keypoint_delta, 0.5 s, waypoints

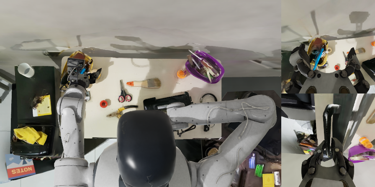R 146 1618 137, 0 100 -1, -15 1 99, 17. L -242 1511 374, 12 57 81, 99 -2 -13, 121. Camera 1758, 0 99 17, 100 0 0

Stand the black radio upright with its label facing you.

R484468594499500508499499497
